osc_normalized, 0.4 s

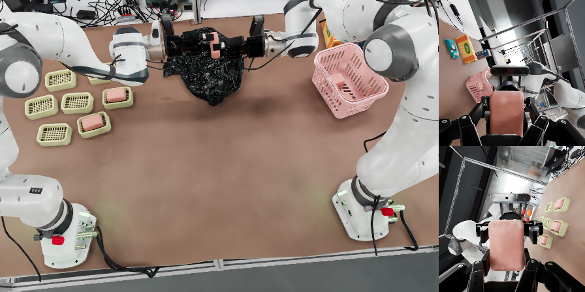R 498 -52 297, -3 100 1, 35 2 -94, 54. L 528 -45 306, 3 -100 0, -34 -1 94, 79. Camera -288 -18 1116, 45 -2 -90, -8 -100 -2

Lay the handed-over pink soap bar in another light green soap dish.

[-0.001, 0.002, -0.002, 0.000, 0.000, 0.000, 0.71, -0.002, -0.001, -0.003, 0.003, -0.006, 0.001, -0.74]
